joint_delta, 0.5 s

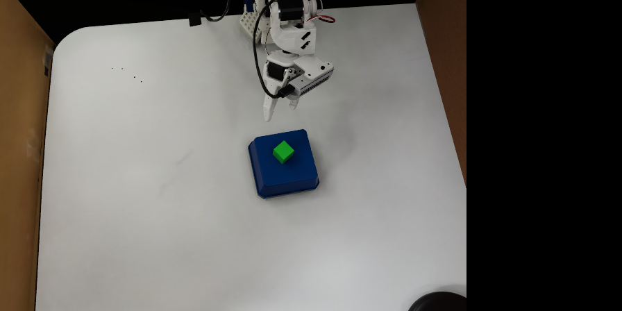R joints -2 -27 27 57 -50, 228 -1 127, 56 2 -83, -52 79 -33, 49. Camera 534 -100 749, -35 2 -94, 7 100 -1

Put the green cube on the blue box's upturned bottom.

R496499500496500499
